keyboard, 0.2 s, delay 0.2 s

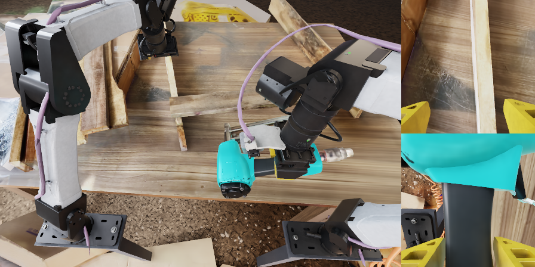R 165 405 211, -9 99 -6, 2 7 100, 41. L -145 385 613, -12 80 59, 98 1 18, 64. Camera 565, -2 81 59, 100 2 0

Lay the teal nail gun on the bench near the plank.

R> a3 f27 s1 q1 x41
